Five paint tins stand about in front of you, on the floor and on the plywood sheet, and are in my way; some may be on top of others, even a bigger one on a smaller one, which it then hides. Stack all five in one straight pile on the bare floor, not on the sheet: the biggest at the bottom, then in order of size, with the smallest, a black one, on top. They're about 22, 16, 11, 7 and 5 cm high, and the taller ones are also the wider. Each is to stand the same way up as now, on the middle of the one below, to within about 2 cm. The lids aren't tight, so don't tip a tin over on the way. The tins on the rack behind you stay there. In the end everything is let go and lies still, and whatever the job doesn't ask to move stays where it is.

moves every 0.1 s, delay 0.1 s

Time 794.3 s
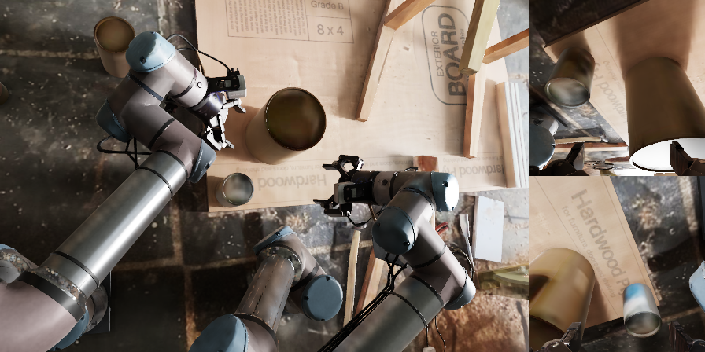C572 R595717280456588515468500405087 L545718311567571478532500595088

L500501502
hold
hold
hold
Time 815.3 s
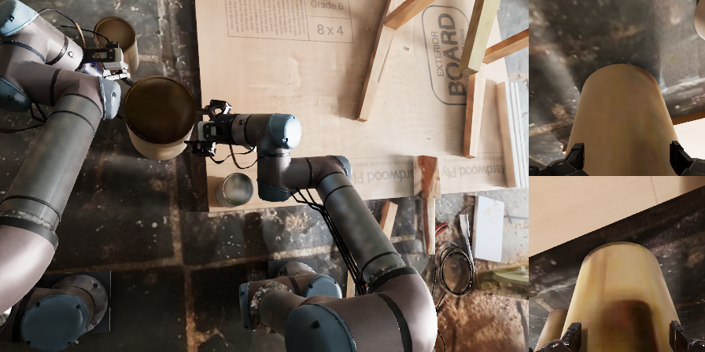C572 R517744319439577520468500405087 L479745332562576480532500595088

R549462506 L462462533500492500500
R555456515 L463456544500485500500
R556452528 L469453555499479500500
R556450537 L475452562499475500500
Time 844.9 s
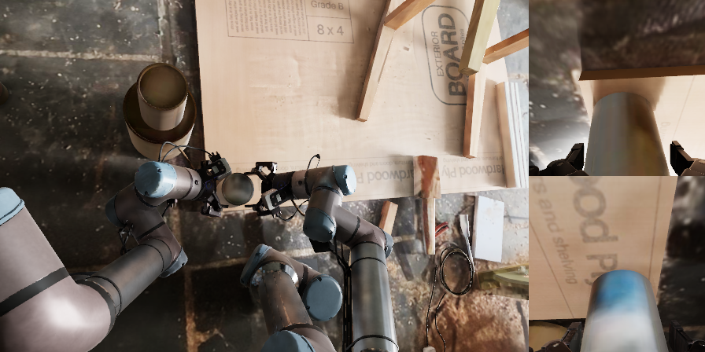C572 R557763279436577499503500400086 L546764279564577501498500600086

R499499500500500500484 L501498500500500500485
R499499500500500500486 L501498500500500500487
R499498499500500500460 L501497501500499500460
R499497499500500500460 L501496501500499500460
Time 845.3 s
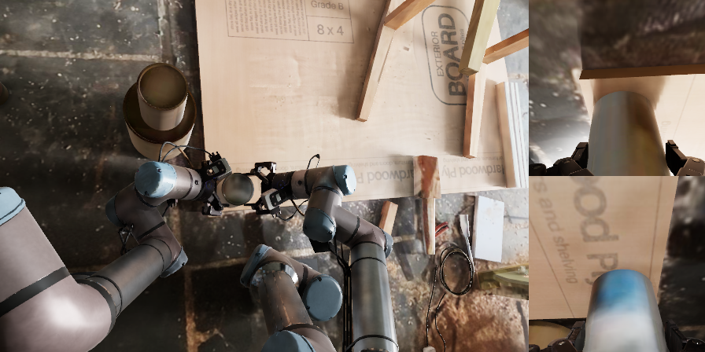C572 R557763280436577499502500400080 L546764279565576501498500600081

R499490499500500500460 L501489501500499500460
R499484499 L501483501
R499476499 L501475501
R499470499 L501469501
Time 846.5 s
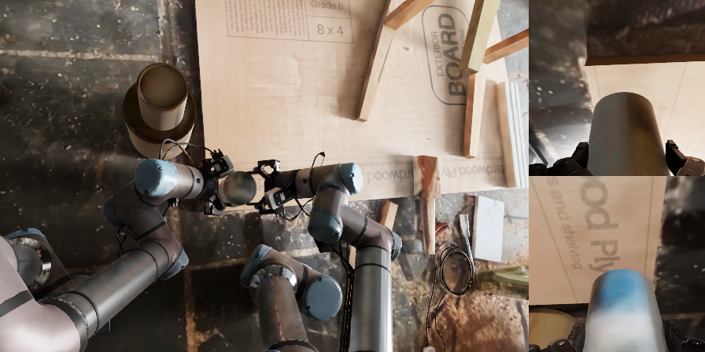C572 R557755279437577499502501400080 L546756279564577501497501600080

L501497501
R498493500 L500492502
R497488501 L498486503
R493472504 L495470506
R490457507 L491456509
R487440510 L488438512
R484427512 L485425514
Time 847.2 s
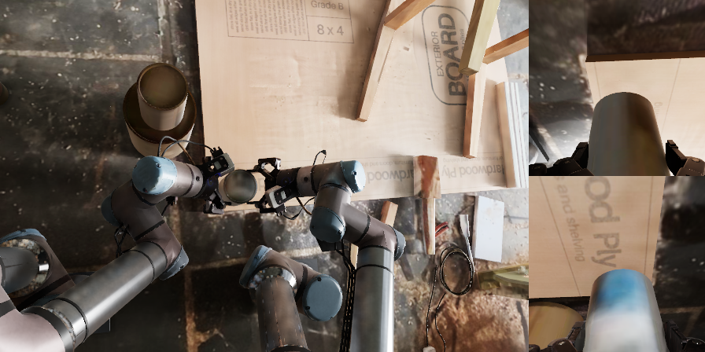C572 R556749280437577499502501400080 L545751280564577501497501600080

R482417514 L483416515
R485434510 L486432512
R485431511 L485429512
R484429511 L484427512
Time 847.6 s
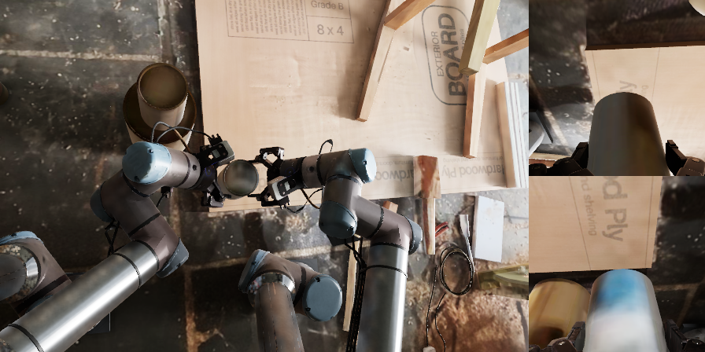C572 R553732284437577499502501400080 L542734283564577501497501600080

R483421512 L483419514
R481415514 L481413516
R484433511 L484431513
R483432512 L483430514
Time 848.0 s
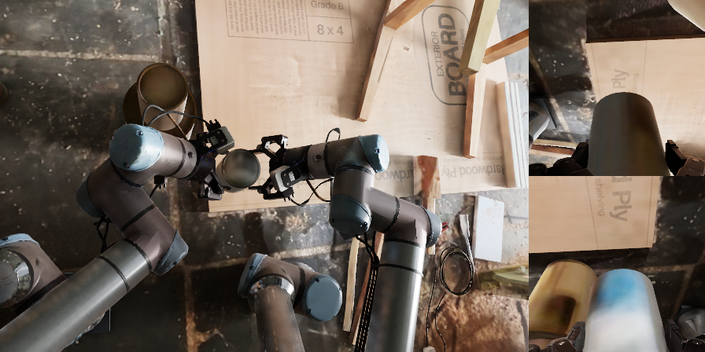C572 R549714287436577499502501400080 L538716286564577501497501600080

R480430514 L480429516
R476424518 L477422519
R471420522 L472418523
R476437517 L477435518
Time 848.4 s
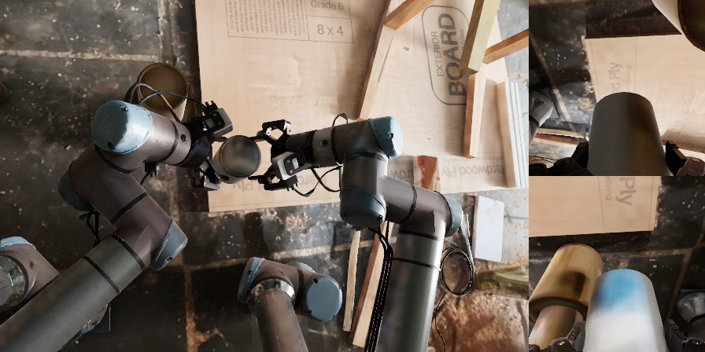C572 R545698290436577499502500400080 L534699290564577501497501600080

R473437519 L474435520
R469438523 L469436524
R464434528 L464432529
R460437532 L460435533
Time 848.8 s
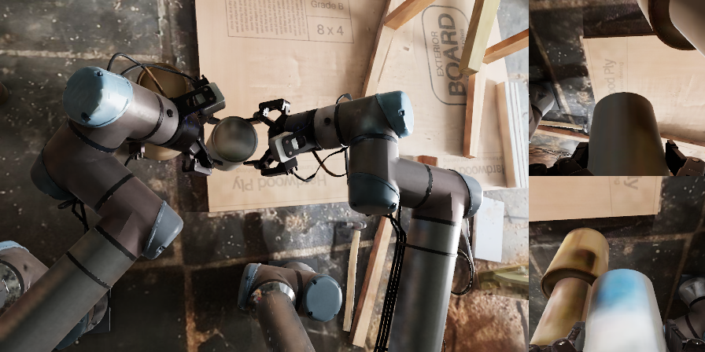C572 R538682296436577499502501400080 L528684296564577502497501600080

R458441534 L459439534
R464454529 L464452529
R470466523 L471463524
R480478515 L480476516
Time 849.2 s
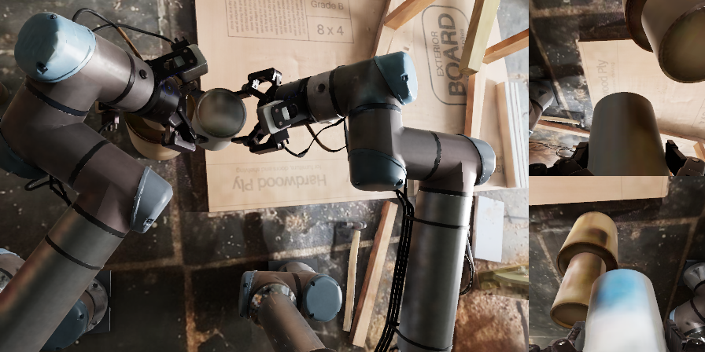C572 R529668303436577499502500400080 L519670303564577502497501600080

R488487509 L488485509
R493493505 L493491505
R496496502 L497494502
R498498501 L498496501
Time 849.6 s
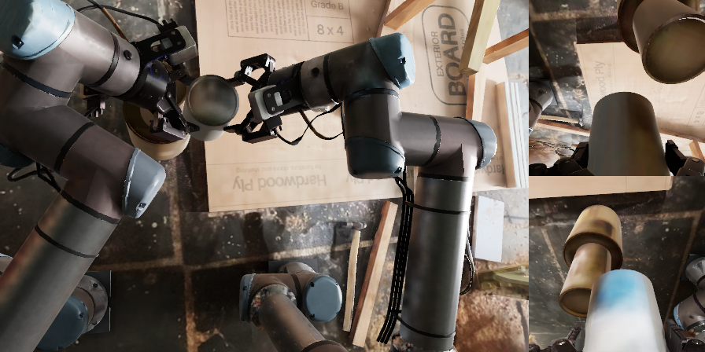C572 R526664306436577499502500400080 L515666306564577502497501600080

L499497500
L500497500
L500497500
R495500504 L495498504
R490501508 L491499508
R486501511 L487499511
R483502514 L484500514
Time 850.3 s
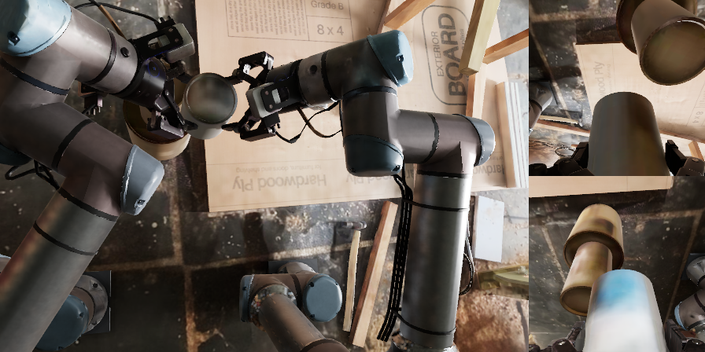C572 R524664307436577499502500400080 L514666307564577502497501600080

R482502515 L482500515
R481502515 L482500515
R482502514 L483500514
R482502514 L483500514
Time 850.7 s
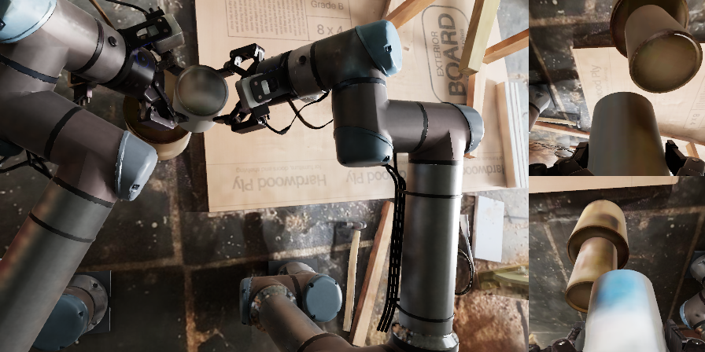C572 R520665311436577499502500400080 L510666311564577502497501600080

R482502515 L483500514
R482502515 L482500515
R481502516 L482500515
R481502516 L481500516
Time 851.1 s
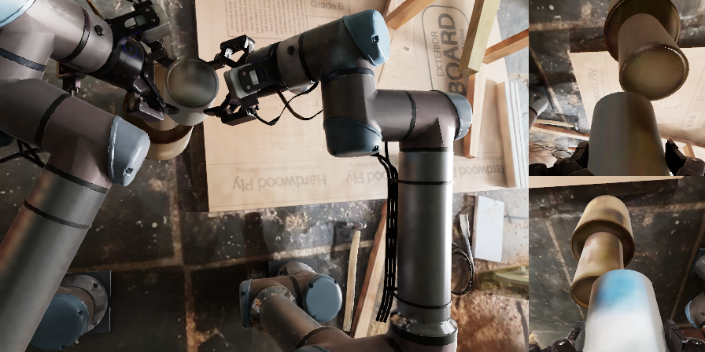C572 R517665314436577499502500400080 L506667314564577502497501600080

R481502516 L481500516
R482502515 L483500514
R483502514 L484500514
R484502513 L485499513
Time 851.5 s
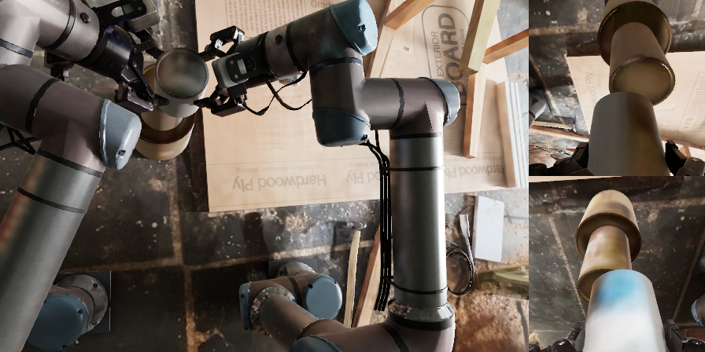C572 R512666318436577499502500400080 L501668318564577502497501600080

R488501510 L488499510
R489501509 L489499509
R489501509 L490499508
R490501508 L490499508
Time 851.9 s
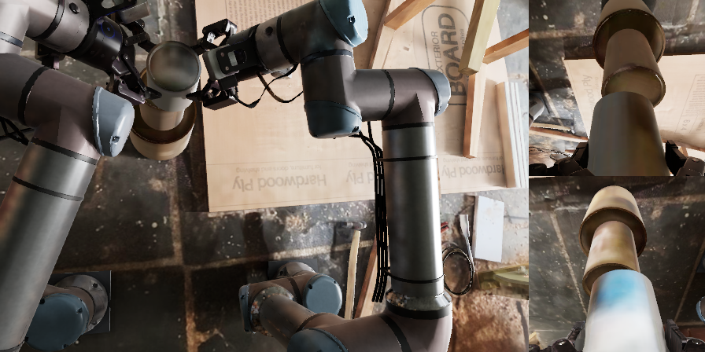C572 R509667321436577499502500400080 L498668321564577502497501600080

R490503508 L491500507
R491504507 L492501507
R492505507 L492502506
R493505506 L493502505
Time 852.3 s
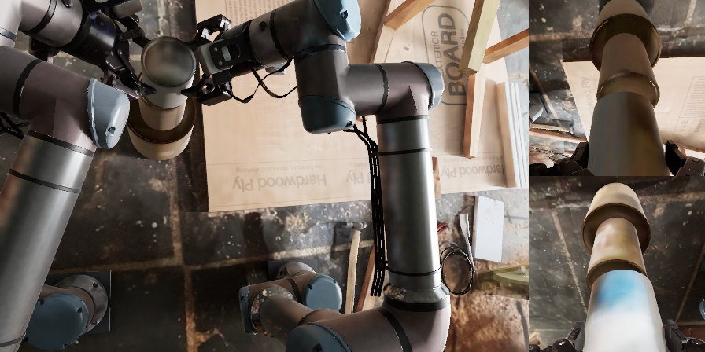C572 R507667323436577499502500400080 L496669323564577502497501600080

R494505505 L495503504
R496506504 L496504503
R497506503 L497504502
R498506502 L498504501
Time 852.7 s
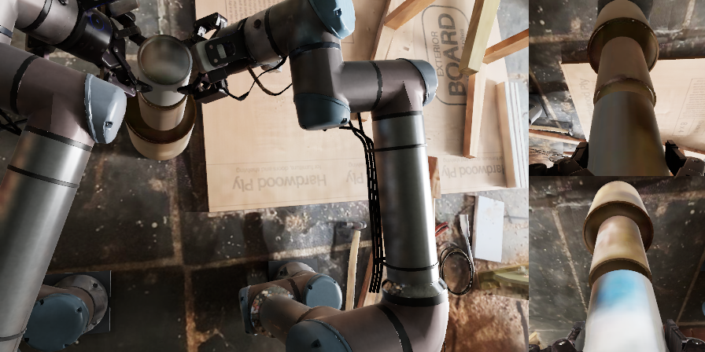C572 R505668324436577499502500400080 L495670324564577502497501600080

R498507502 L499505501
R498506501 L499504501
R499506501 L499504500
R499505501 L500503500
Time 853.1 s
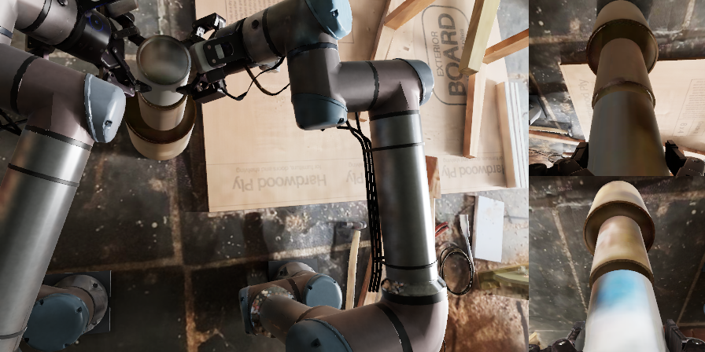C572 R505670324436577499502500400080 L494671325564577502497501600080

R499505501 L500503500
R499505500 L500503500
R500505500 L500503500
R500505500 L500503499
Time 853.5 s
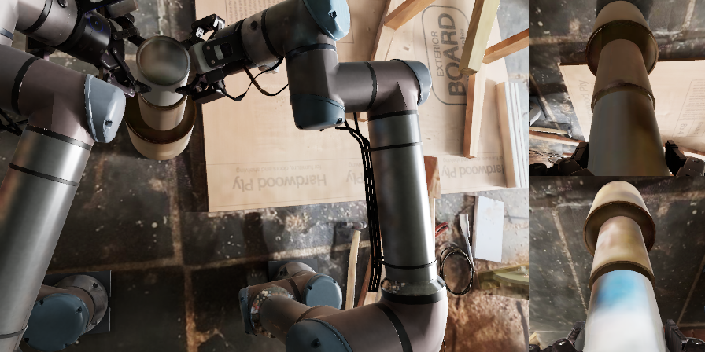C572 R505671325436577499502500400080 L494672325564577502497501600080

R500505500 L500503499
R500504500 L500503499
R500504500 L500502499
R500504500 L500502499
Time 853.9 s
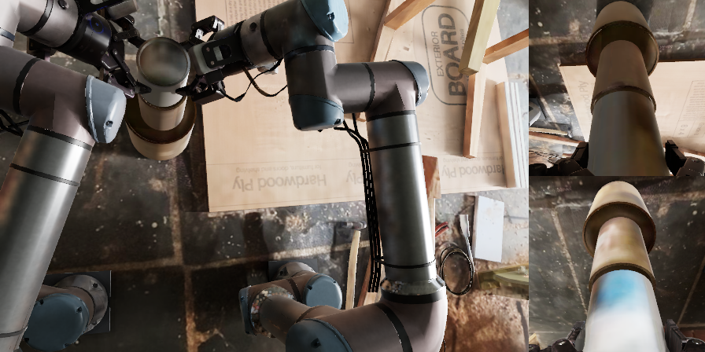C572 R505672325436577499502500400080 L494673325564577502497501600080

R500504500 L500502499
R500503500
hold
hold
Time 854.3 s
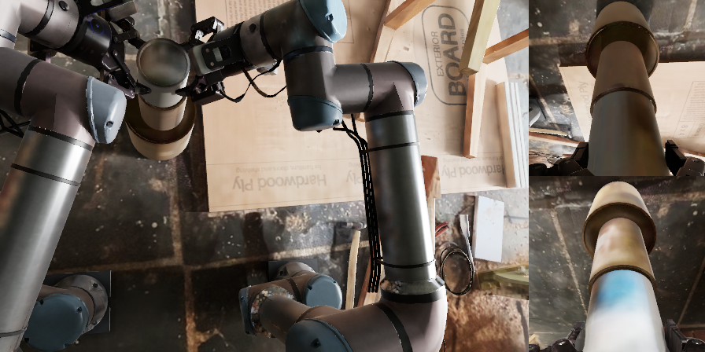C572 R505673325436577499502500400080 L494674325564577502497501600080

hold
L500498499
L500498499
L500498499
L500498499
L500498499
R500500500500499500514 L500498499501501499514
R500501500500499500507 L500499499501501499508
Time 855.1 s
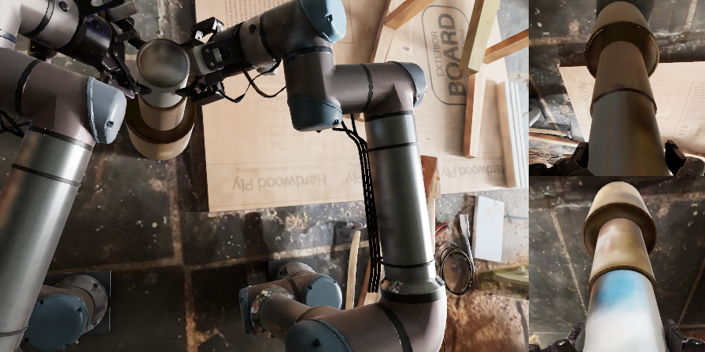C572 R505673325436577499502500400080 L494675325564577502497501600080

R501501500500499500507 L499499499501501500508
R503501500500500500507 L497499499501500500508
R508498500500500500507 L492496499500500500508
R513493501 L487493498
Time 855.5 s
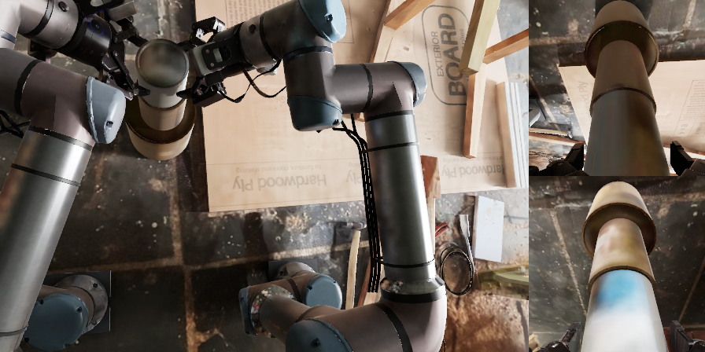C572 R505673325436577498503500400087 L494675325565576502497500600088

R527483501 L473483498
R538473501 L461473497
R550464502 L450465497
R558459502 L442460497
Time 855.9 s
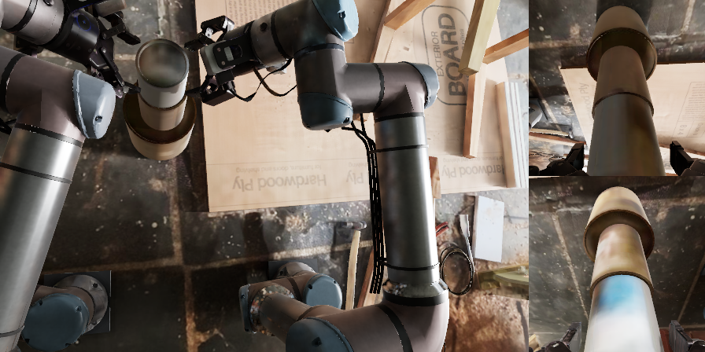C572 R510671325436577498503500400087 L489671325565576502497500600088

R555461502 L446463497
R549465502 L451467497
R535475501 L465476497
R522484500 L477485498
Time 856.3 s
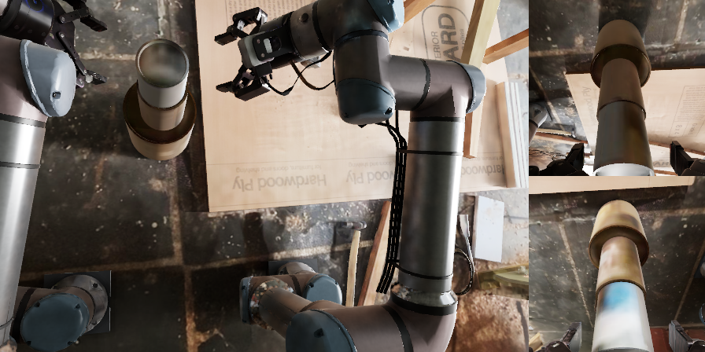C572 R523662325436577498503500400087 L476662324565576502497500600088

R512490500 L487492498
R506495500 L493496499
R503497500 L497498499
R502498500
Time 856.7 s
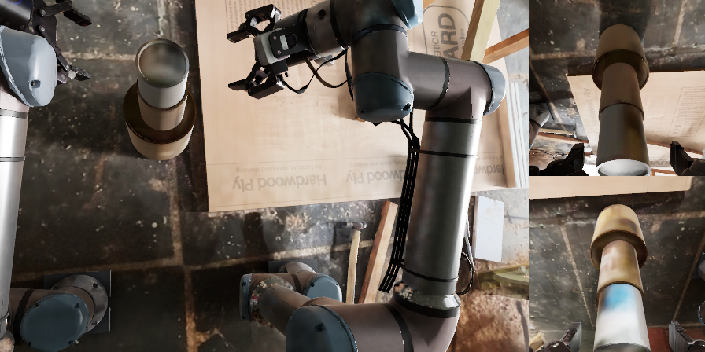C572 R526659325436577498503500400087 L472660324565576502497500600088

R502498500
hold
hold
hold
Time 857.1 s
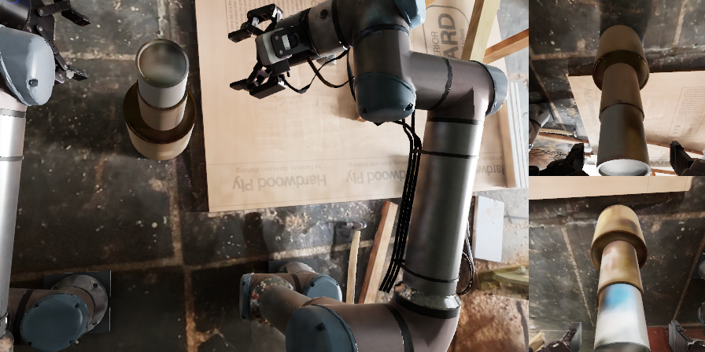C572 R527659325436577499503500400087 L471659324565576501497501600088

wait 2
L491512510501499500500
L463543534501496502500
L419590562501492503500
L422585558500492503500
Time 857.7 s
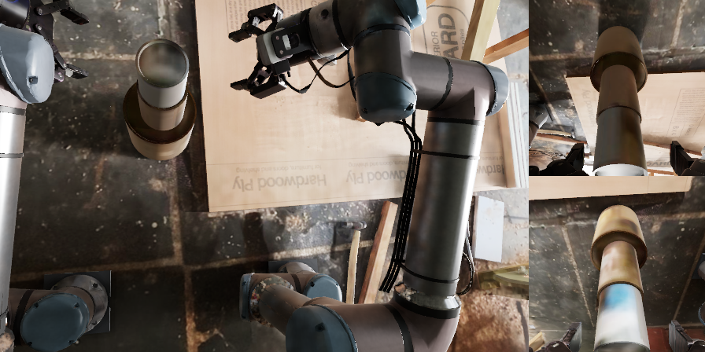C572 R527658325436577499503501400087 L469663327564576503496500600088

L436569545500494503500
L402602549500491503500
L421582536500493503500
L372631538500490504500
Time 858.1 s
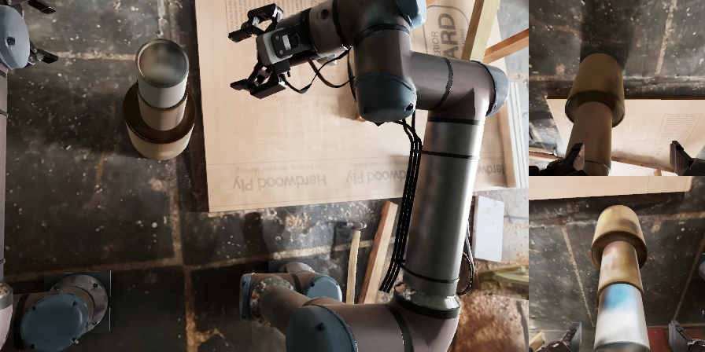C572 R527658325436577499503501400087 L450683340562578507490499599088

L395607526499492503500
L418583516499494502500
L390614504499491503500
L414589500499493502500
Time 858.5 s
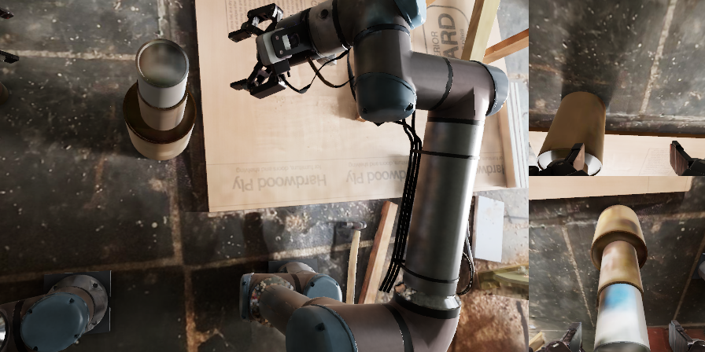C572 R527658325436577499503501400087 L426708348560580511483499599088

L382625486499491503500
L408598485499493502500
L431574486499495501500
L427581476499494501500
